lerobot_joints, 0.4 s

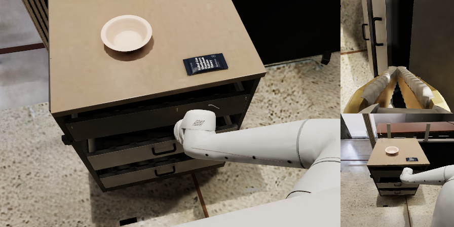R joints 6 24 30 110 -56 33 -12, 605 -88 -198, 51 1 -86, 86 0 51, 0. Camera 153 60 688, 51 -12 -85, -22 -98 0
{"j1.pos": 5.8, "j2.pos": 23.9, "j3.pos": 29.9, "j4.pos": 109.9, "j5.pos": -56.5, "j6.pos": 33.4, "j7.pos": -12.1, "grip.pos": 0}

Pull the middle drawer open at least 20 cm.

{"j1.pos": 6.5, "j2.pos": 26.4, "j3.pos": 31.3, "j4.pos": 110.8, "j5.pos": -61.8, "j6.pos": 33.8, "j7.pos": -5.9, "grip.pos": 0}
